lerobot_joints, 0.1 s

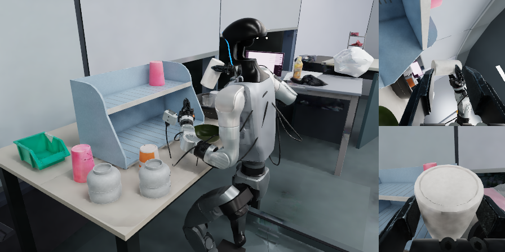R joints 24 -50 -61 -45 89 31 3, 253 -246 295, 97 23 9, 24 -96 -11, 63. L joints -4 5 3 -17 -90 49 -23, 256 2 182, 52 -73 45, -44 23 87, 36. Camera -343 922 528, 49 -78 -37, -85 -53 0
{"right_j1.pos": 24.0, "right_j2.pos": -49.9, "right_j3.pos": -60.9, "right_j4.pos": -45.3, "right_j5.pos": 89.0, "right_j6.pos": 31.0, "right_j7.pos": 3.0, "right_grip.pos": 76, "left_j1.pos": -4.2, "left_j2.pos": 5.4, "left_j3.pos": 2.7, "left_j4.pos": -17.4, "left_j5.pos": -90.4, "left_j6.pos": 49.2, "left_j7.pos": -23.0, "left_grip.pos": 43}

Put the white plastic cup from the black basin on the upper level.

{"right_j1.pos": 15.9, "right_j2.pos": -55.4, "right_j3.pos": -51.8, "right_j4.pos": -46.8, "right_j5.pos": 90.8, "right_j6.pos": 28.3, "right_j7.pos": -8.5, "right_grip.pos": 57, "left_j1.pos": -4.2, "left_j2.pos": 5.4, "left_j3.pos": 2.7, "left_j4.pos": -17.4, "left_j5.pos": -90.4, "left_j6.pos": 49.2, "left_j7.pos": -23.0, "left_grip.pos": 43}
